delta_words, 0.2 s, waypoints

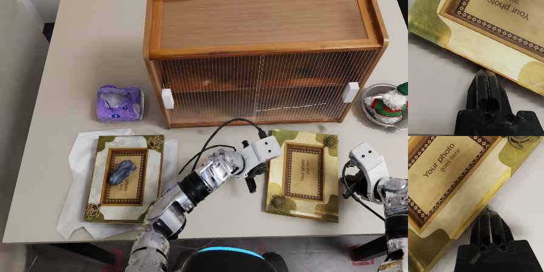R 295 841 292, -37 80 47, 80 1 60, 0. L 106 841 325, 64 75 18, 28 0 -96, 0. Camera 860, -5 89 45, 100 6 0

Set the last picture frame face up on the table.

R left 18 away 2 tipaway 0 L right 16 near 4 tipaway 0
